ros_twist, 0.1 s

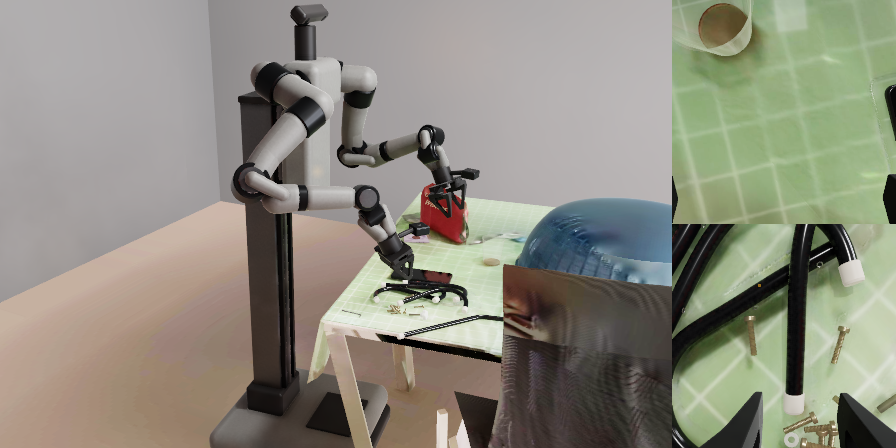R 370 -159 91, 33 32 -89, 69 -73 -1, 31. L 434 179 168, 40 -10 -91, -24 -97 0, 89. Base. Camera 743 -1721 813, -32 88 -34, 94 34 0

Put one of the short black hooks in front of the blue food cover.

right_twist: {linear: {x: 0.012, y: 0.031, z: -0.007}, angular: {x: 0.07, y: -0.03, z: 0.00}}
right_gripper: {position: 0.031}
left_twist: {linear: {x: 0.000, y: 0.000, z: 0.000}, angular: {x: 0.00, y: 0.00, z: 0.00}}
left_gripper: {position: 0.089}
cmd_vel: {linear: {x: 0.000, y: 0.000}, angular: {z: 0.00}}
